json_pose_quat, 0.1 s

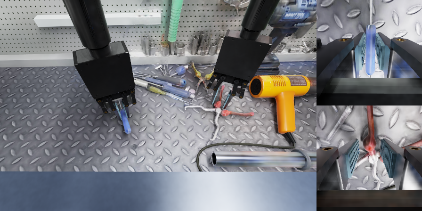R 399 -191 36, -11 1 -99, -44 -90 4, 31. L 341 106 55, 0 1 -100, 38 -93 -1, 14. Base. Head 0 55. Camera 112 0 422, 57 1 -82, 0 -100 -1
{"right": {"position": [0.399, -0.191, 0.036], "rotation": [0.009, 0.973, -0.224, -0.056], "gripper": 0.031}, "left": {"position": [0.341, 0.106, 0.055], "rotation": [0.005, -0.981, -0.192, 0.001], "gripper": 0.014}, "base": [0.000, 0.000, 0.000], "head": [0.000, 0.960]}

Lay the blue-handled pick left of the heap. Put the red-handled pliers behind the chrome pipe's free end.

{"right": {"rotation": [0.009, 0.973, -0.223, -0.056], "gripper": 0.036}, "left": {"position": [0.335, 0.114, 0.054], "rotation": [0.005, -0.988, -0.156, 0.001], "gripper": 0.000}, "head": [0.000, 0.959]}
